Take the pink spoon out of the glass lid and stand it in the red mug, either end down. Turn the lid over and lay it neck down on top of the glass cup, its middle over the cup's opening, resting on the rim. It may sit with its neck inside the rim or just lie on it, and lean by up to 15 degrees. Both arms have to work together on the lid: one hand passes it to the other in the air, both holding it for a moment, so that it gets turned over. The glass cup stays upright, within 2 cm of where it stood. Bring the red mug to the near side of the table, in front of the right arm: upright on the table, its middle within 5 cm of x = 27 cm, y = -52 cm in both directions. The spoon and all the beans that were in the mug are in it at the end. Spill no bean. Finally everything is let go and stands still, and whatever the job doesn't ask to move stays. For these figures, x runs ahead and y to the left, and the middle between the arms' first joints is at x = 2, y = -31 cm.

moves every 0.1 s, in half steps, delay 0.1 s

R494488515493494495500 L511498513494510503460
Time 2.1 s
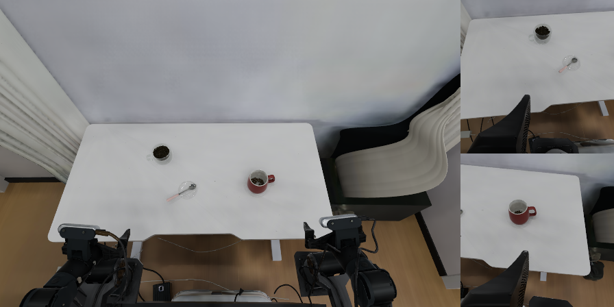C559 R569677301494568573599497512100 L419674295506566575600499494100

R491474529487488490500 L521496527487518505460
R479460562478478485500 L536494553477532507460
R469450589472470481500 L550488574475542505472
R460462620468466478500 L555494601474550501485
R454478638467464476500 L557504617474554499495
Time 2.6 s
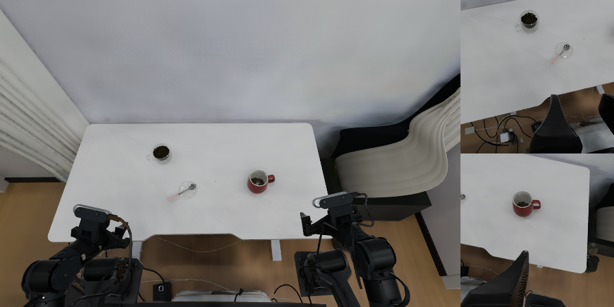C559 R566671311492580560597492523100 L424675303514578561597500477043

R447508645468462478500 L551524629475550493500
R441528646470462480500 L547540632477546491500
R440552638472464483500 L539562629479540490500
R438568632472464485500 L532578627481534488500
R438586620474466485500 L523596613483528488500
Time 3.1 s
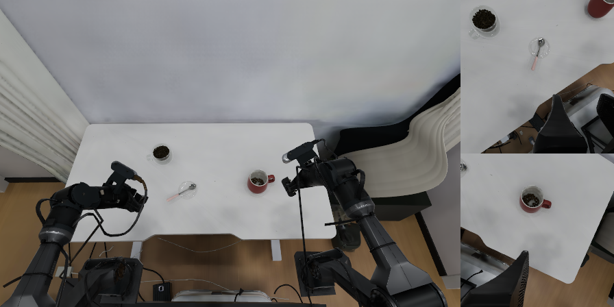C559 R555676339493594535586488549100 L433685326534588534584488447040

R439598610475468487500 L516608605485522488500
R441610596477470489500 L508620588487518490500
R446620586477470489500 L503626577489514491500
R447632572479470490500 L499634560489512493500
R448638562479472491500 L496640548487510494500
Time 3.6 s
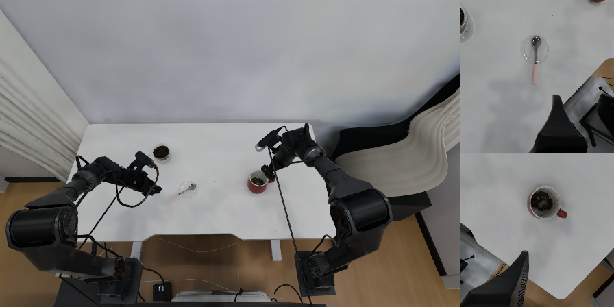C559 R544699359497599513573493568100 L436710343545588514573473438040

R454638547481474492500 L495638530488508497500
R459634538483476494500 L494632517488506499500
R469610525486480496500 L493608509490504499500
R476590517488484497500 L493586505492504499500
R482552512494490499500 L495550505
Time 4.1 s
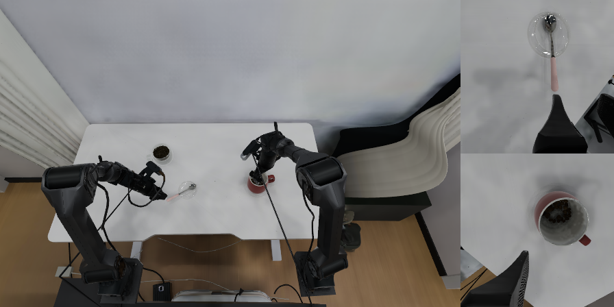C559 R536726366502600498561500579100 L435737346546589502569465437040

R489524509498494500500 L499524506
R493506507 L501508506
R495500505 L501502506
R496500504 L501502506
R496502504 L501502506
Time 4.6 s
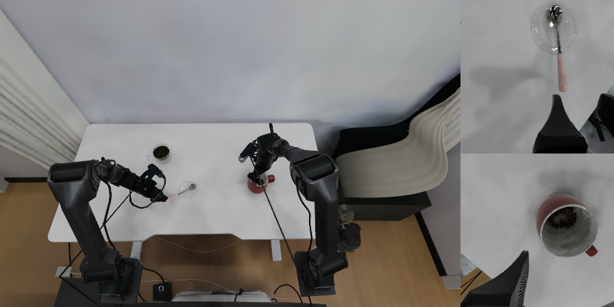C559 R535731367503600496559502581100 L434741346546589500568465436040

R496502504 L500502504
hold
hold
hold
hold
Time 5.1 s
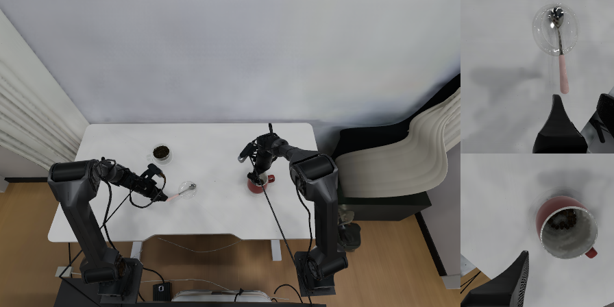C559 R535731368503600496558501581100 L434741347547588501569465437040

R500516504 L507516505500500500493
R499530506 L517530510500498500493
R499542508 L521542512
R501546506 L525544513
R501544506 L525542509
R502540504 L526538505
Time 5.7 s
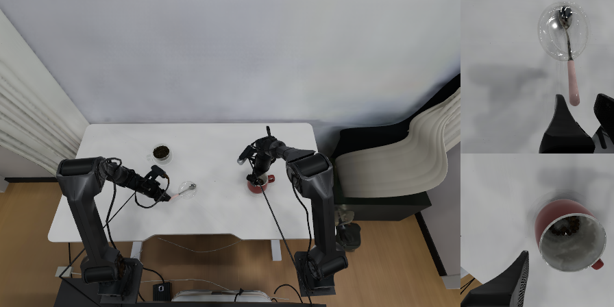C559 R534738368503600496558502581100 L436748349547588501570464438034

R502538502 L524536503
R502538502 L524536503
R502538500 L518524502
R502538498 L512510499
R502526498 L506502499
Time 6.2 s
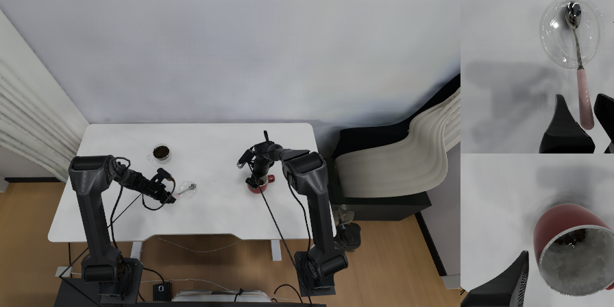C559 R534746369502600497558501581100 L440755349547588502570464438034

R504514498 L504500498
R504504498 L504500498
R504502498 L504500498
R502502496 L504500498
R502502496
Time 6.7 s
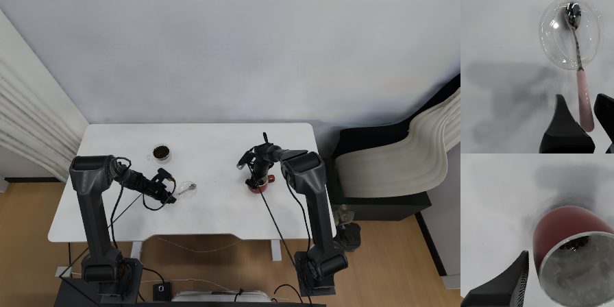C559 R534748369502600497558501582100 L440755350547588502570464438034

hold
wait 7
R500500500500500500493 L500498500500500500493
R500498500500500500493 L500498500500500500493
R500498500500500500486 L500500500500500500486
R500500500500500500486 L500500500500500500486
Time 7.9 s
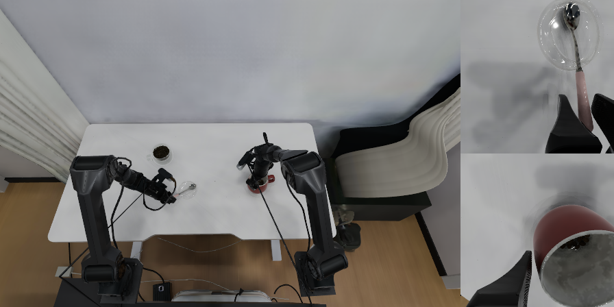C559 R534749369502600497558501582091 L441755349546589502570465438026

R500500500500500500486 L500500500500500500486
R500498500500500500493 L500498500500500500489
R500500500500500500493 L500500500500500500491
R500500500500500500493 L500500500500500500493
R502480498 L493492493500500500495
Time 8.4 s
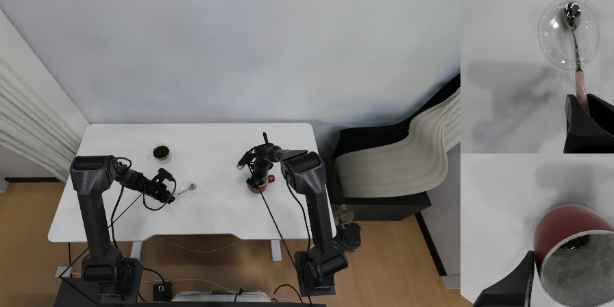C559 R534749369502600497558501582089 L441755349546589502570465438011

R502460496 L485486488500500500495
R509452475 L480482482
R515446461 L476478481
R525456439 L478468483
R529470423506500503490 L480460484
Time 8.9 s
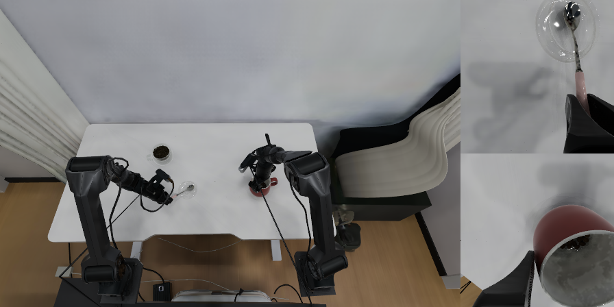C559 R537745362504600494558503581089 L438753347546589502570465438011

R532480415508500503490 L487438486
R534482413508500503490 L493420487
R529486425510500503490 L497414488
R524490436510500503490 L497418488496498496490
R512502465510500503490 L497448488494498497490
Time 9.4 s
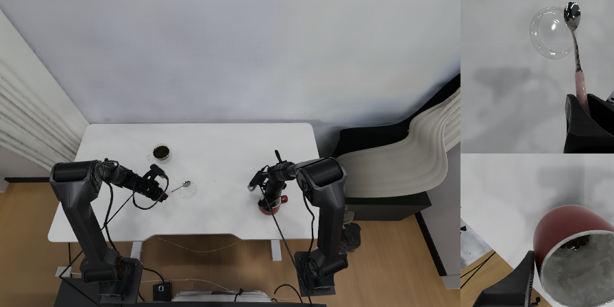C559 R545743341504600493558504581089 L436740347545589503569467436011

R506512487508500503490 L497474488494498497490
R497518506508500503490 L497490490
R497522512508500503490 L499494492
R497522508 L499494494
R497520506 L499494494
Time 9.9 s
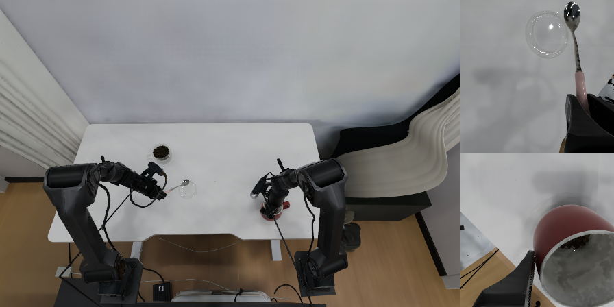C559 R547747337503600496558502581089 L436736346546589502570465437011

R497510506 L499494494
R497502506 L500496496
R497500508
R497500508
R497500508
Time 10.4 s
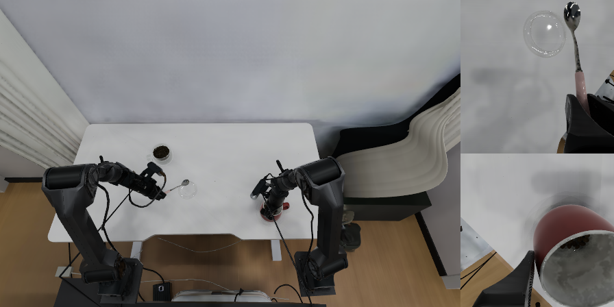C559 R547749337502600496558501581089 L436735345547588501569464437011

R497502506
R497500506
R497500506
R497500506
R497500506
R497500506
R497500506
R497500506
R498500504
R500500504
R500500504
R500500504
R498500504
R498500504
R498500504
hold
R500500504500498500514
R500500504500500500512
R500476502500500500508 L527494495492496499490
R506450487 L554488490484490496490
R506416485494500497500 L595476483472482495490
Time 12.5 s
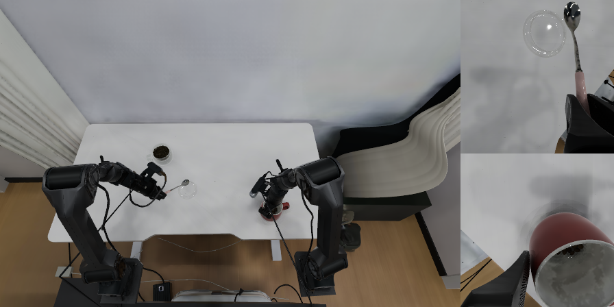C559 R545747340501600500558499581098 L437735345547588500571463440011

R508392481492500497500 L623468480466478494490
R536392468492514501500 L641460480462474496490
R564398455493528505500 L649458479460470497490
R589416444497546510500 L652458477460468501490
R600430433498554514500 L654458478459466503490
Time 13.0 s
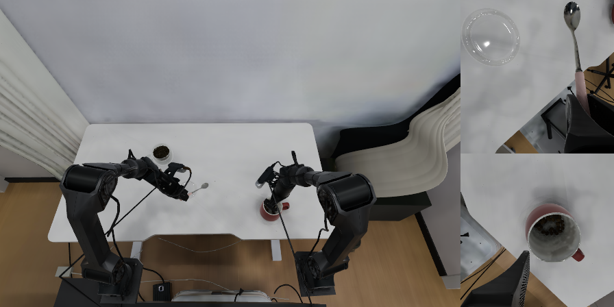C559 R551727340498600504566499575098 L463729340550586486578449463011

R596440433502556514500 L654460476459466505490
R588444436506556515500 L654464474459464507490
R578448439513556514500 L652468471457462509490
R573452442515556512500 L652470471458460511490
R565458447517552510500 L652468471458458511490
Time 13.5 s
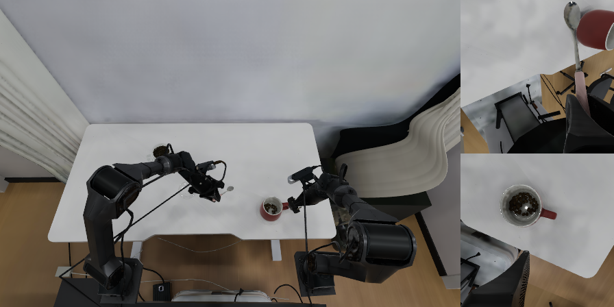C559 R571714332493598517591500541098 L494720335550583475585447497011

R556464450515548508500 L652468471460456511490
R539474456513538508500 L652468471460456511490
R527480461509528505500 L654468474460454511490
R510492469502514504500 L648470475463454510490
R497500475497504506500 L642472474465454508490
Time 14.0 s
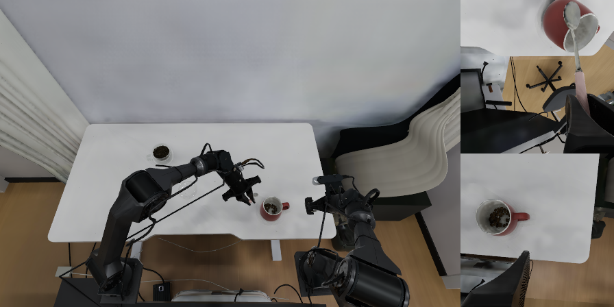C559 R582707326498594533599498511098 L525713330552579469584459536011

R488506479493500505500 L615478477471462507490
R486506478493498505500 L593484481475470505490
R484506480493498505500 L556494488486482502490
R486506480493498505500 L527500495494492501490
R488506482495498505500 L512504499
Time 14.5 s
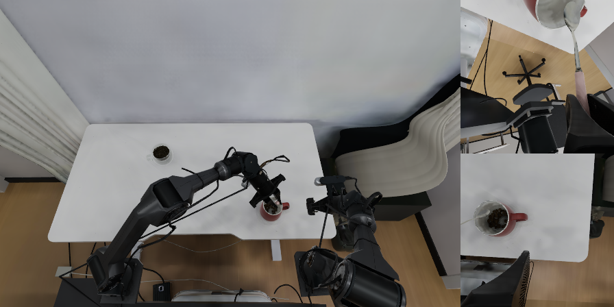C559 R583707325498594533600499509098 L544710327556577468574471561011

R493504489 L508504501
R496502496 L508504501
L508504499
L506502499
L506500499
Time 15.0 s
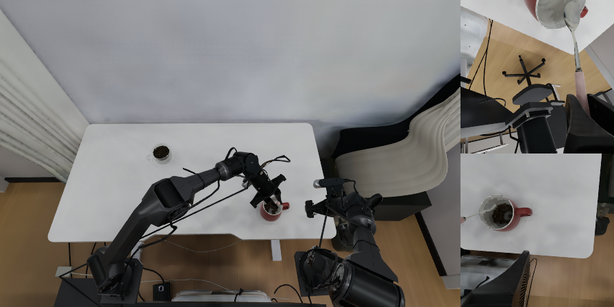C559 R581707323496595531599501510098 L545710327556577468574471561011

L506498501
L504500500
hold
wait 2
L506520499
L512540499
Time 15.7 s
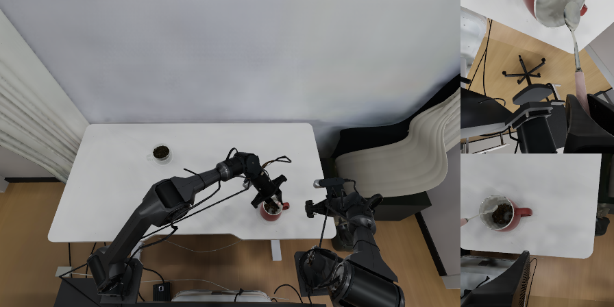C559 R581707323496595531599501510098 L545710326556577468574471561011

L516560500
L516570502
L514568504
L509564505
L506552503
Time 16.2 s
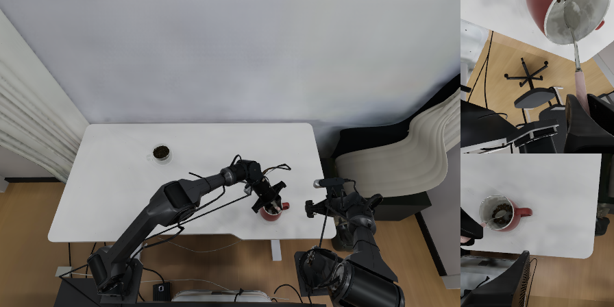C559 R581707323496595531599501510098 L547723326554577468575473560011

L504542500
L504534502
L504530502
L502520502
L502510502
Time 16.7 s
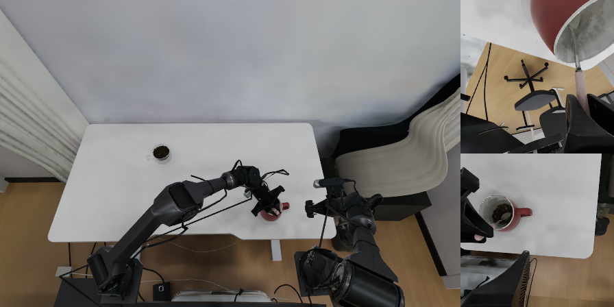C559 R581707323496595531599501510098 L547731326555577468575472560011

L500504502
hold
hold
hold
hold
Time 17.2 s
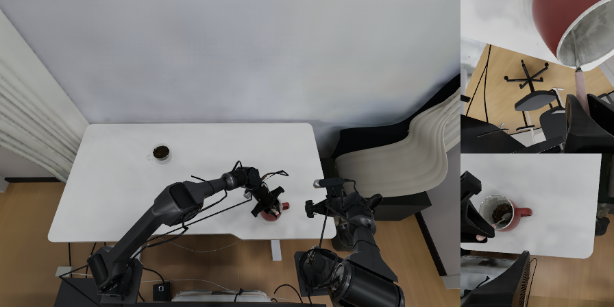C559 R581707323496595531599501510098 L547732326555577468575472560011

hold
L500498504
L500498502
L500496502500498500540
L500496502500498500540
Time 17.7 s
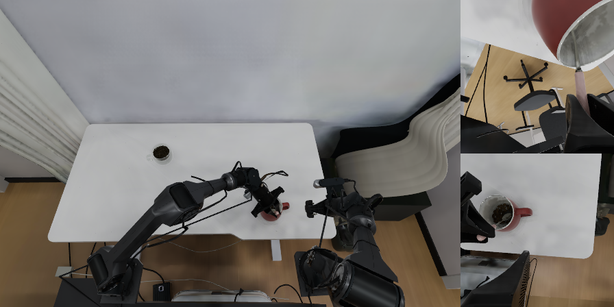C559 R581707323496595531599501510098 L547733325555577468574472561015

L491472507500500500531
L482444512500500500511
L465416520
L453402523498500500500
R477502507502490496500 L416424532494496503500
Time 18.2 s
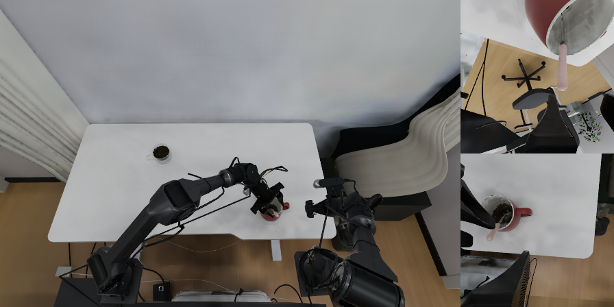C559 R581707323496595531599501510098 L545724328557576469573470561049

R454506513505480495500 L387448539487494505500
R419510525509466495500 L362474546483488504500
R398512532513456495500 L351486549484486502500
R377514540514452498500 L349488549484482496500
R366518543514454500500 L352486547487480492500
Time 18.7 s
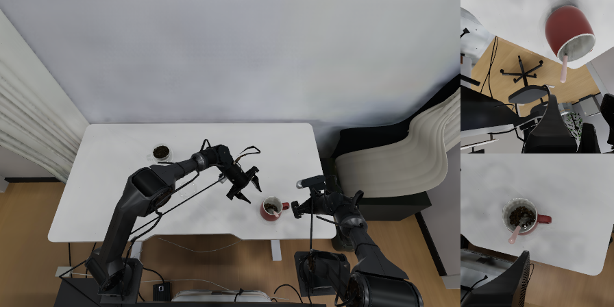C559 R567708327490593535595499531098 L521715338559574469567476570049

R359520550512462503500 L354484547487476488500
R358518558513468506500 L356482548489474487500
R356518564513474508500 L356482548492472485500
R354518562513476510500 L356482548496470483500
R351526553511476511500 L356484548500466482500
